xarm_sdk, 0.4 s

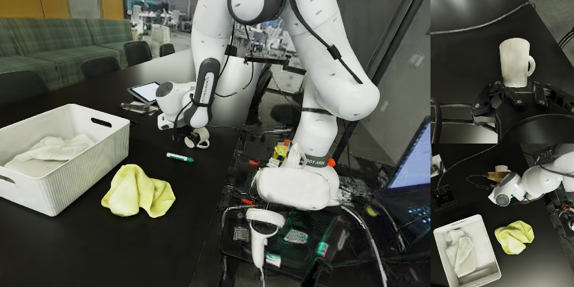R 464 -159 33, -16 -51 -85, -95 30 0, 63. Camera 170 660 575, 18 -83 -53, -95 -29 14
arm.set_servo_cartesian([463.7, -159.0, 32.7, -179.9, -32.3, -107.6])
arm.set_gripper_position(614)

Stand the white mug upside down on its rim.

arm.set_servo_cartesian([462.8, -164.6, 67.4, -180.2, -20.9, -110.4])
arm.set_gripper_position(224)
